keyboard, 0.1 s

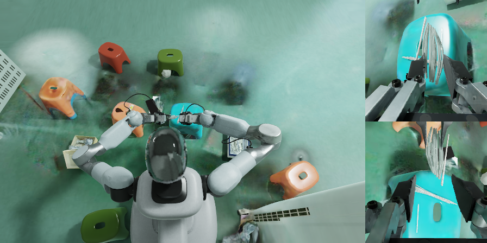R -11 1247 673, -57 71 40, 0 -49 87, 41. L -76 1273 691, 70 61 37, 1 50 -86, 21. Camera 1678, 1 89 46, 100 -1 0

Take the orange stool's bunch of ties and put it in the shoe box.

R> a3 f4 w3 L> x7
